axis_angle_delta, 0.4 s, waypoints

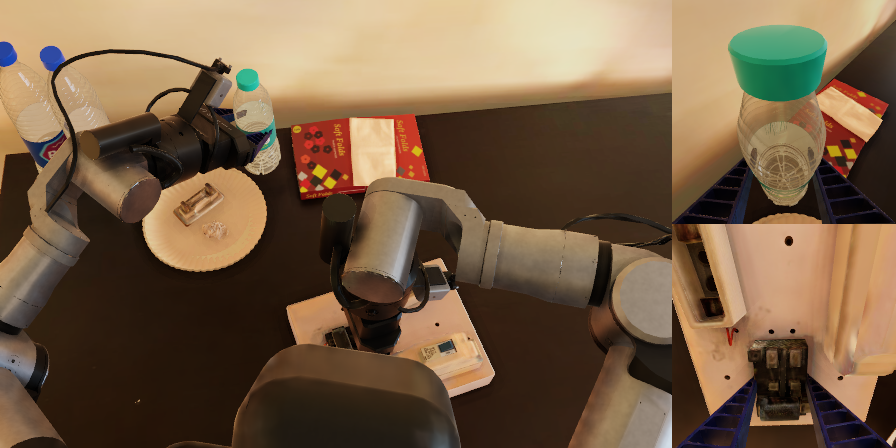R 310 -18 55, 1 1 -100, -89 -46 -1, 48. L 606 180 125, 75 -48 -45, -54 -84 0, 52. Camera -41 -34 994, 49 7 -87, 14 -99 0

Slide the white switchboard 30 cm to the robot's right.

right position: 0.0 0.0 -0.1; rotation: -0.20 0.98 0.00 0.5; gripper: 0.5
left position: 0.1 0.1 2.2; rotation: 0.36 -0.25 0.90 0.3; gripper: 1.2
